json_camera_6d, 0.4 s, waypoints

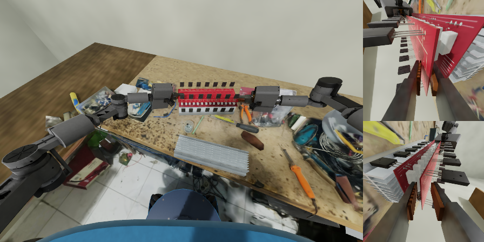R 286 -111 619, -90 -12 43, -30 -54 -79, 18. L -2 -129 637, 91 -12 40, -28 55 79, 10. Base. Head 0 56. Camera 554, -1 -56 -83
{"right": {"position": [0.286, -0.111, 0.619], "rotation": [-0.322, 0.836, -0.444, -0.303, -0.535, -0.788], "gripper": 0.018}, "left": {"position": [-0.002, -0.129, 0.637], "rotation": [0.319, 0.828, -0.461, -0.276, 0.546, 0.791], "gripper": 0.010}, "base": [0.000, 0.000, 0.000], "head": [0.002, 0.980]}

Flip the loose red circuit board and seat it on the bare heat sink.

{"right": {"position": [0.283, -0.111, 0.620], "rotation": [-0.326, 0.837, -0.440, -0.307, -0.534, -0.788], "gripper": 0.018}, "left": {"position": [-0.002, -0.129, 0.637], "rotation": [0.319, 0.828, -0.461, -0.276, 0.546, 0.791], "gripper": 0.000}, "base": [0.000, 0.000, -0.002], "head": [0.000, 0.979]}
